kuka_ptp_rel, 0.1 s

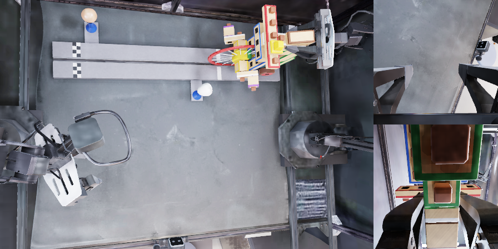R joints -92 -9 40 75 85 59, 261 -257 261, -3 96 -27, -100 -4 -1, 31. L joints -12 -48 44 0 58 -44, -54 237 248, -13 -57 -81, -82 -40 41, 62. Camera -4 197 870, 7 -27 -96, -2 -96 27

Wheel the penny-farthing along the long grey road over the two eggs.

R: PTP_REL {A1 1.80, A2 0.01, A3 -0.01, A4 0.87, A5 -1.52, A6 0.35}
R: GRIP(0.0)
L: GRIP(62.3)
